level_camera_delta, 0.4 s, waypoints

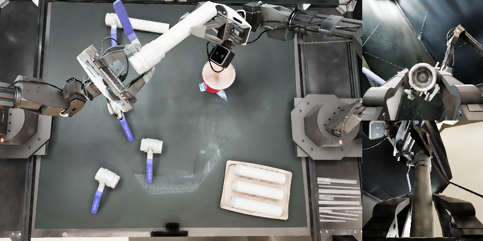R 34 522 275, -82 -43 -38, 56 -49 -67, 32. L -55 519 199, 84 -42 35, 54 52 -66, 42. Camera 863, 4 99 15, 100 -4 0

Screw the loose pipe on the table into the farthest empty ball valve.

R500526532460490464468 L503529519539488536458
